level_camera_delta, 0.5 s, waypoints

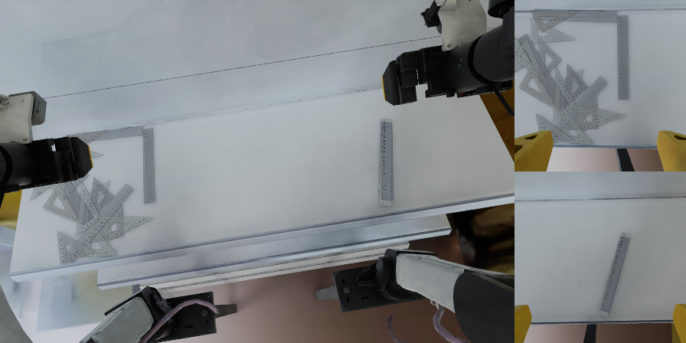R 238 402 310, -5 89 46, 99 -1 14, 94. L -347 439 207, -7 90 44, 99 0 16, 69. Camera 711, -5 92 38, 100 6 0

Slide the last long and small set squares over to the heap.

done
